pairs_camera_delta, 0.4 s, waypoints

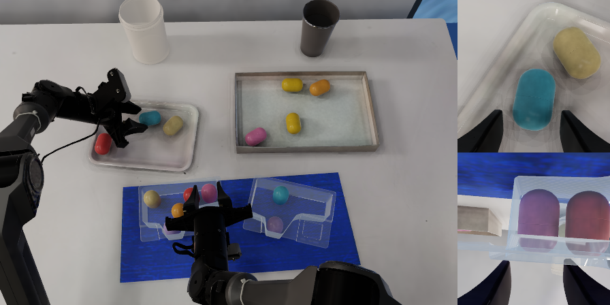R -42 79 826, -7 -63 77, -99 16 3, 40. L -210 -78 948, 61 10 78, 37 84 -39, 45. Camera 855, -1 -42 -91

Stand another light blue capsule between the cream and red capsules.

R: position x=+15 y=-22 z=-18 rotation rx=-3.8 ry=-8.5 rz=+14.4 grip=-1 | L: position x=+1 y=+3 z=+5 rotation rx=-0.6 ry=-0.4 rz=+0.0 grip=-10
